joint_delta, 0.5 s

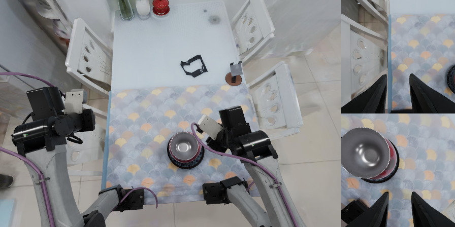R joints 13 60 63 -73 -7 -36, 203 -162 228, 32 20 -93, 75 -65 12, 30. L joints 13 75 91 -78 5 11, 282 279 317, 47 1 -88, 1 -100 -1, 29. Camera 55 -5 885, 36 -1 -93, -7 -100 -2

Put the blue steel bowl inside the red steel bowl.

R346559621461479582499 L500500500500500500501
